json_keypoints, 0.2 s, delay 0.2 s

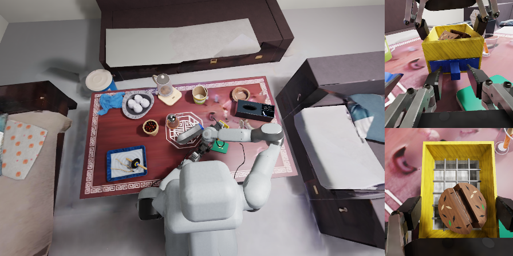R 485 -195 110, 35 -35 -87, -70 -71 0, 86. L 430 -142 94, 70 -68 -22, -69 -72 -1, 36. Camera 0 40 1411, 37 -2 -93, -7 -100 0
{"right": {"points": [442.3, -153.1, 213.6, 522.0, -157.6, 109.5, 447.6, -233.0, 109.7]}, "left": {"points": [345.4, -60.6, 120.6, 410.6, -161.7, 94.3, 449.1, -121.7, 94.7]}}

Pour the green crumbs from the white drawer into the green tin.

{"right": {"points": [448.0, -154.9, 210.8, 513.6, -173.0, 106.8, 469.1, -219.8, 107.0]}, "left": {"points": [308.1, -24.9, 130.3, 373.2, -126.2, 104.4, 411.8, -86.2, 104.5]}}
